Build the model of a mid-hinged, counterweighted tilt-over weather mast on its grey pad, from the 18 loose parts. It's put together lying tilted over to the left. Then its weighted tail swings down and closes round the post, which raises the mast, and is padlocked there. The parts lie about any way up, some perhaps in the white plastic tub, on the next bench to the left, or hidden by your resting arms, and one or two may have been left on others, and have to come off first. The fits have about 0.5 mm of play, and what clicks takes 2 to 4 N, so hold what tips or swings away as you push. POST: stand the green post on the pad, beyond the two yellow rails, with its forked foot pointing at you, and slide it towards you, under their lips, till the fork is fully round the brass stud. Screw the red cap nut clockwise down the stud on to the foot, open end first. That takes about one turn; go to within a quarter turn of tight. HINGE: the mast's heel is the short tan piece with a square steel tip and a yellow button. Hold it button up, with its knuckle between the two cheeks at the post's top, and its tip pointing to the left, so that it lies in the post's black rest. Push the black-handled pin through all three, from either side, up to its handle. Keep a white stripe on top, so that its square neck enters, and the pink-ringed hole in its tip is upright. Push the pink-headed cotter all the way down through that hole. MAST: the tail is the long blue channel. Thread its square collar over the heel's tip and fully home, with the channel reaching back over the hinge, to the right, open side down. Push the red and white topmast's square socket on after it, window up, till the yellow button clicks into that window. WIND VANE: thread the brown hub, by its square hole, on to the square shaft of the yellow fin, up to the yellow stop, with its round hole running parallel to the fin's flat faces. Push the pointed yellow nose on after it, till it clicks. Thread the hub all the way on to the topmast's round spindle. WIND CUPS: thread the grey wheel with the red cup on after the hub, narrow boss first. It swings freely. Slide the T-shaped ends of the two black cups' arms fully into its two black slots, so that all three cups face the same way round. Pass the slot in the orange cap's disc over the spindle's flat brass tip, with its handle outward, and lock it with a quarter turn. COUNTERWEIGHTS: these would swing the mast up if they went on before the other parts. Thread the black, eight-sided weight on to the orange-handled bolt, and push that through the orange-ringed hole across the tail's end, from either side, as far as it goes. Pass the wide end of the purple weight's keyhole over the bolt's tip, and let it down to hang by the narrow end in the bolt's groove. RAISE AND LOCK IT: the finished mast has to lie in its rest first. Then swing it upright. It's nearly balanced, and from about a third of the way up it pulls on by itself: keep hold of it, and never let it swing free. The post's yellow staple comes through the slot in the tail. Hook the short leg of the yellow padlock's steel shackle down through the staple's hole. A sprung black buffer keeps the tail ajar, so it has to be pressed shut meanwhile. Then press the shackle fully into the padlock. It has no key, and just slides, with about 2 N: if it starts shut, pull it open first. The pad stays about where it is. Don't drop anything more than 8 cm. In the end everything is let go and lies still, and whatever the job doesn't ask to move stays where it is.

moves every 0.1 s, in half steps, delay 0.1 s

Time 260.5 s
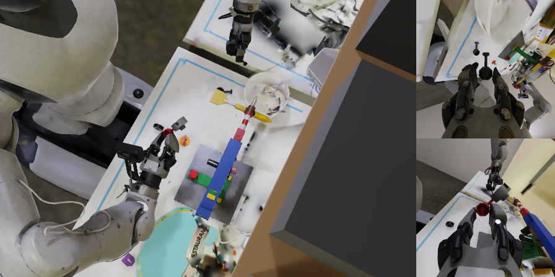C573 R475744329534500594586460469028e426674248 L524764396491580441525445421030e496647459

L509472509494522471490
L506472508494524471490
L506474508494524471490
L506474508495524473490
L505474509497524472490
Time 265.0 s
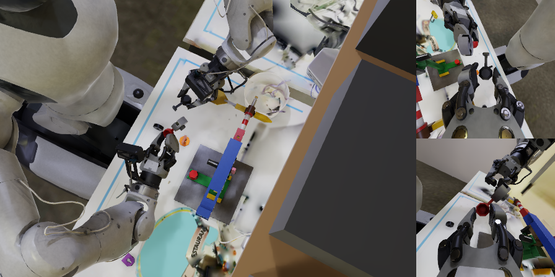C573 R475744329534500594586460469028e426674248 L485737348431556454436482574030e508644426

L506502486e499492467
L505504488e498488465
L507506492501502497490
L510502488
L506502490499502498490
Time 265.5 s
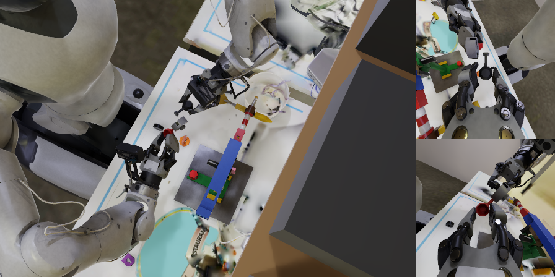C573 R475744329534500594586460469028e426674248 L486738344430555454437482575030e509643419

L502500495e496492479
Le496492484
L504502503
L505502502
L505500502
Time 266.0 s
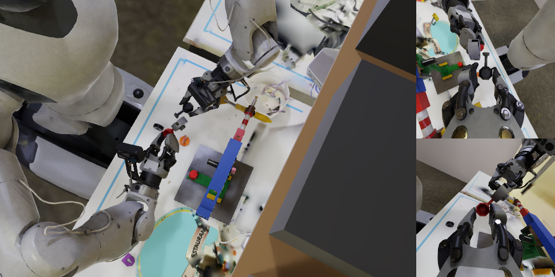C573 R475744329534500594586460469028e426674248 L486738343430555455437482576030e508642416

L503500501
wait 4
L503498501505498502490
L504496500513498503490
L504496498510498502490
Le495492487
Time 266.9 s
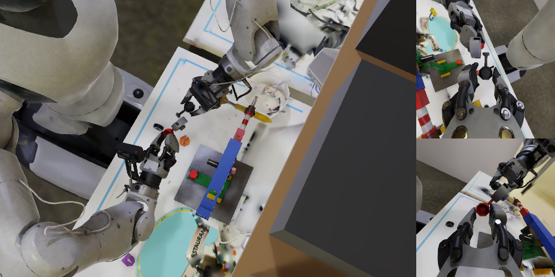C573 R475744329534500594586460469028e426674248 L487737343430557457437478574029e508641415

hold
hold
hold
hold
L503500496498500501490
L504502491496500500490
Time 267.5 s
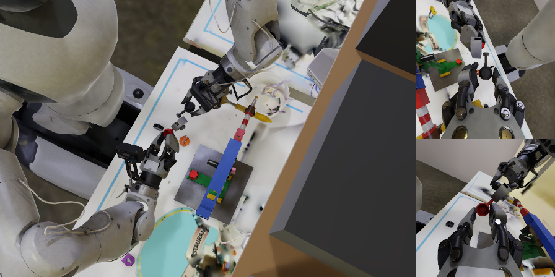C573 R475744329534500594586460469028e426674248 L487737343430557457436477574029e507640414

L506504490
L506504490e495496473
L504502494e495494473
hold
hold
